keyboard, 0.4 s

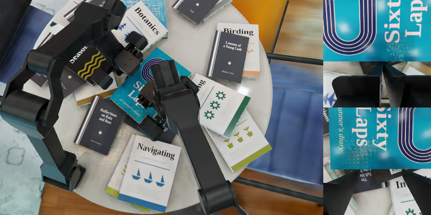R 13 710 146, -11 98 18, 65 -6 76, 80. L -98 727 264, 30 93 -21, -65 3 -76, 0. Camera 771, 0 98 21, 100 0 0

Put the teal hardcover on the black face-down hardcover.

R> d1 r3 x1 L> a2 w2
